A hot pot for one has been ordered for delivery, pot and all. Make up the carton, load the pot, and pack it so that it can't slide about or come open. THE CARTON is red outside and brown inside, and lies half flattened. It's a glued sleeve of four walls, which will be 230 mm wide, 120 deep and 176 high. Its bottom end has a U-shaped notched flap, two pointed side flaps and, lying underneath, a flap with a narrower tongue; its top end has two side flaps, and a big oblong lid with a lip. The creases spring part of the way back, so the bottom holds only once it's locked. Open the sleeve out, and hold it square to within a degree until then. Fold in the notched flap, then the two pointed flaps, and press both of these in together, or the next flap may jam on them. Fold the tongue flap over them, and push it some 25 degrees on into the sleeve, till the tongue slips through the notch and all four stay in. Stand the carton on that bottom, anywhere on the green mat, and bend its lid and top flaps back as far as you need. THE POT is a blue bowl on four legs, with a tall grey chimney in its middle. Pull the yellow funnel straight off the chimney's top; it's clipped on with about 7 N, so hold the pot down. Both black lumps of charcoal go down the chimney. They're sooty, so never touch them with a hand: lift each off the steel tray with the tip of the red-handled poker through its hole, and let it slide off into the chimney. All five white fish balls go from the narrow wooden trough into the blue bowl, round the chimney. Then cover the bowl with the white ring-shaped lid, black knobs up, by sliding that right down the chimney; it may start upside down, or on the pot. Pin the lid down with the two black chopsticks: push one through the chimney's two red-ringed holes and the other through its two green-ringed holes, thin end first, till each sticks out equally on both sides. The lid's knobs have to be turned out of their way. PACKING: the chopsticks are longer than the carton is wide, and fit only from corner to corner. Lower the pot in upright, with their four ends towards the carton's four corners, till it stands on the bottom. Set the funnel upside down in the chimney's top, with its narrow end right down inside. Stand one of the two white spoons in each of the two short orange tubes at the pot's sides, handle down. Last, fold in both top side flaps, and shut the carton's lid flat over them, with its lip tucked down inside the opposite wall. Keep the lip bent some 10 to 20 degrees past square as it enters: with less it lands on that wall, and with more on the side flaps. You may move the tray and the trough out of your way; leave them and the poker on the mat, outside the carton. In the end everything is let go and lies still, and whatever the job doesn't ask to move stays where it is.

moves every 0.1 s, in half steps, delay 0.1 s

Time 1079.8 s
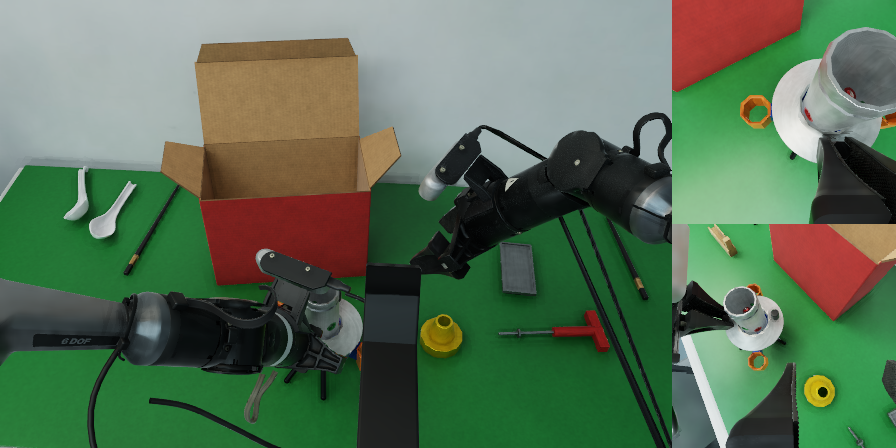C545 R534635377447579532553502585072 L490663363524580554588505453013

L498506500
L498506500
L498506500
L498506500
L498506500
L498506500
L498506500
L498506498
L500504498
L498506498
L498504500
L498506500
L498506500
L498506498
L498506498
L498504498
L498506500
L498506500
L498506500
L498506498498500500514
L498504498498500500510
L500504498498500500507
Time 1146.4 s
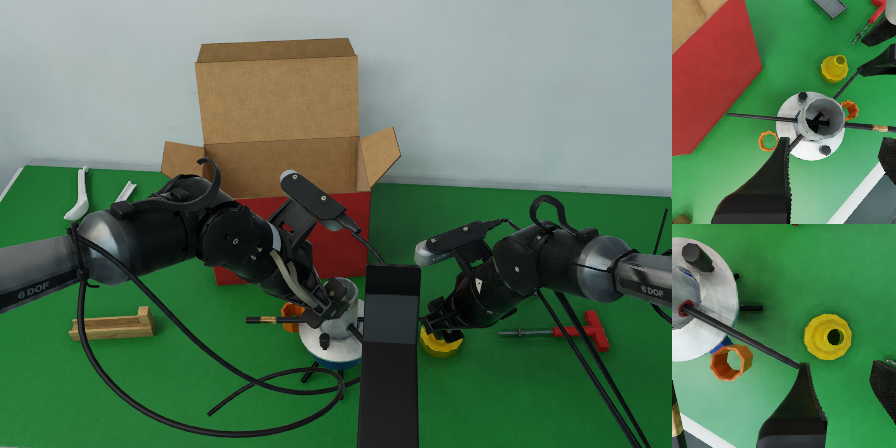C545 R543663369481593532589502546051 L495641367540583539565505424074

R503504518
R501502512
R501502510
R499500508
R499500508
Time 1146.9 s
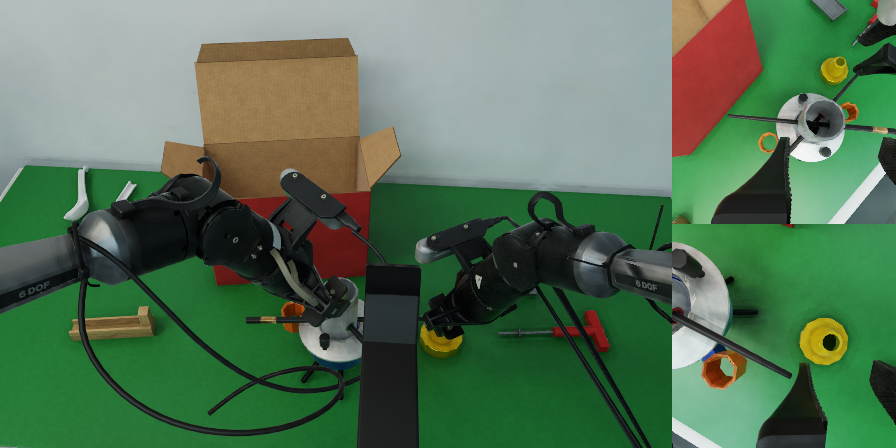C545 R543663370481593532589502546051 L495641367540583540565505424074

R499500508
R499500508
R498502506
R500500506
R500500504
R500502504
R500502504
R500500504
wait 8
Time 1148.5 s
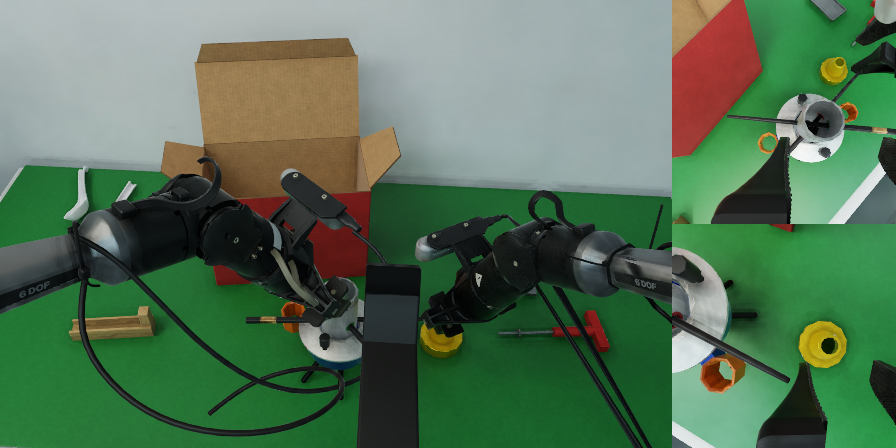C545 R543664371481592533589502546051 L495641367540583540565505424074

hold
L511520509
L519536517500502500500
L517536517
L515538513
L511536509
L509536509
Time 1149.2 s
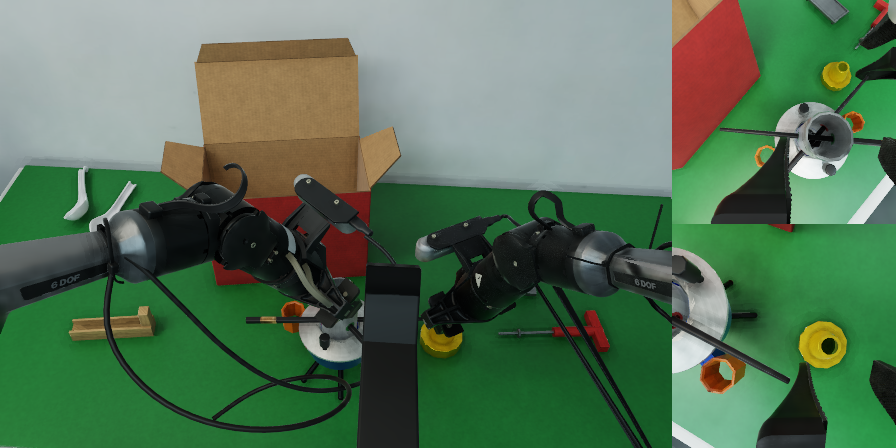C545 R543664371481592533589502546051 L500646370541582540564505424074

L504528506500502502500
L504526504
L502524502
L502524502
L502524502
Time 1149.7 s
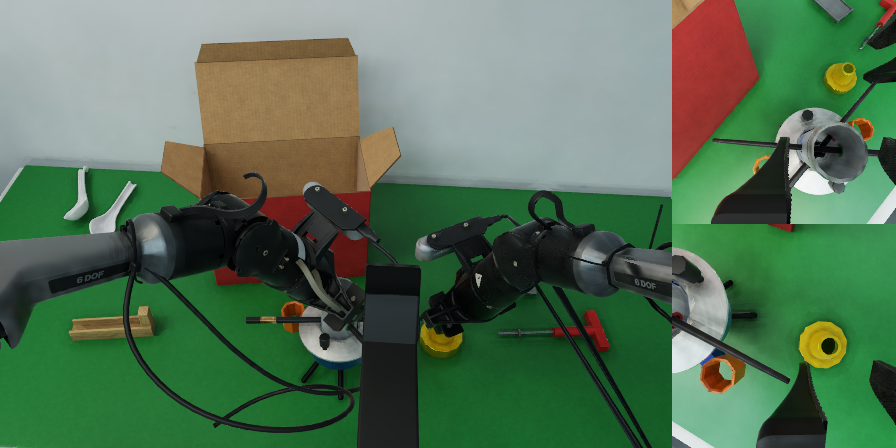C545 R543664371481592533589502546051 L501650372541582540564505423074

L504524502
L502522500
L500516498498502502460
L498512496498502502460
L496510494498502502460
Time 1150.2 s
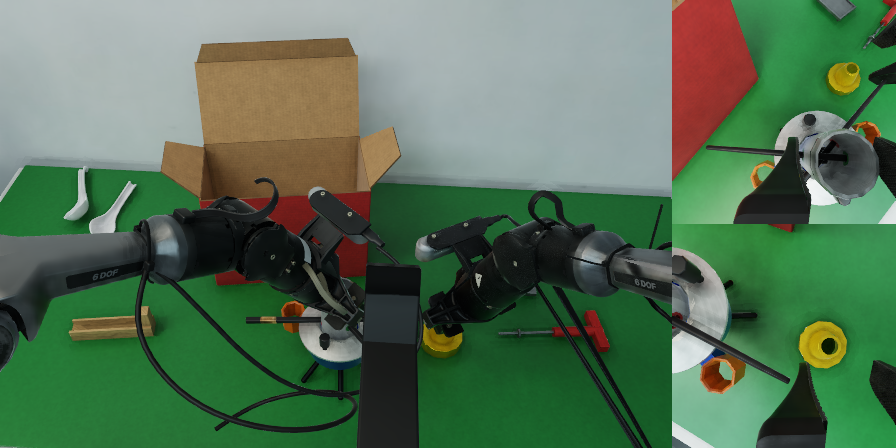C545 R543664371481592533589502546051 L503652373542582540564505423046

L496508496498500502460
L496508496498500502460
L496508496498500502460
L496508496
L496508496
L494508496
L496508496
L496508496
L496508496
L496508496
L496508496
L496508496
L496508496
L496508496
L496508496
L496506496
L503472508506500494490
L509440519513498487490
L489432521513498487490
L469424520511498489490
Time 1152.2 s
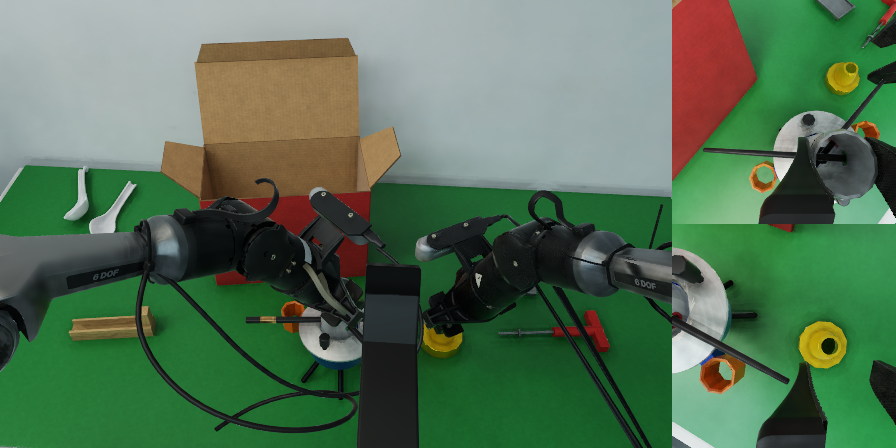C545 R543664371481592533589502546051 L502652373541582540564505423046

L457416521511498489490
L457410521513498489490
L469388518515498487490
L479368516515500487490
L487350513515500485490
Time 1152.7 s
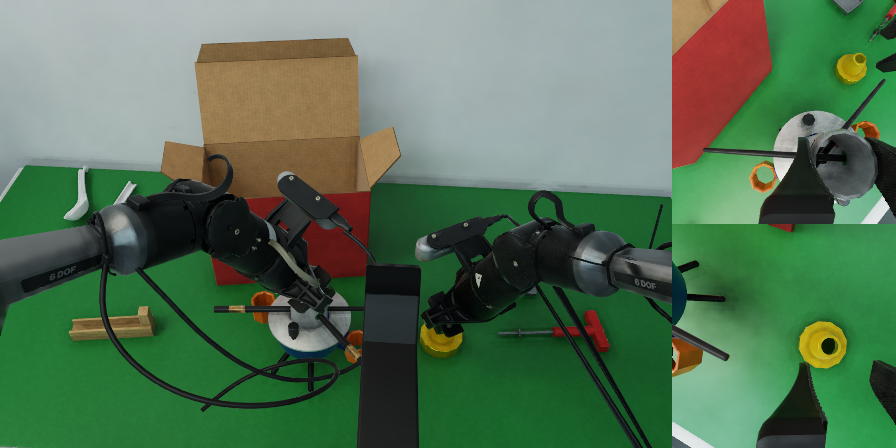C545 R543664371481592533589502546051 L492645373539584538564505423046

L491338515517498485490
L493330513521496480490
L492328507523494480490
L488324505524490478490
L486320503528488476490
